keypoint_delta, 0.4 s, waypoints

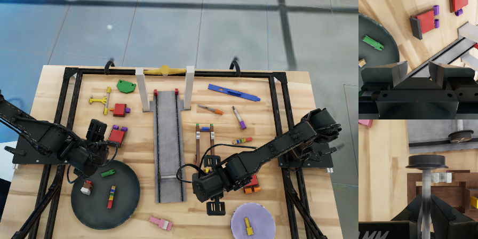R 114 918 149, -25 97 -4, 2 5 100, 7. L -245 882 280, 36 88 31, 33 -43 84, 34. Camera 1037, 2 92 40, 100 -2 0

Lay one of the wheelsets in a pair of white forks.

R502507511500501513499499498 L500501500498501497501497504
